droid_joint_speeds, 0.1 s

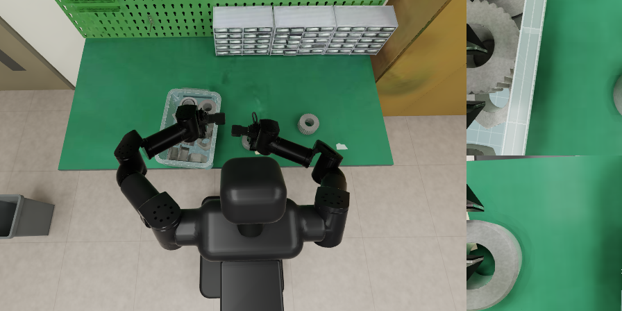R joints -42 -24 73 -94 11 66 60, 427 -67 45, 1 15 -99, 99 -11 0, 48. L joints -63 42 -88 -96 3 52 -58, 486 184 101, 7 -8 -99, -100 0 -7, 52. Camera -34 40 1261, 32 0 -95, -3 -100 -1

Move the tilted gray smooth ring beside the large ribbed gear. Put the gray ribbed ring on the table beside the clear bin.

[0.03, 0.04, -0.01, 0.10, 0.00, -0.07, -0.05, 0.54, 0.04, -0.03, 0.00, 0.06, 0.00, -0.03, 0.04, 0.51]
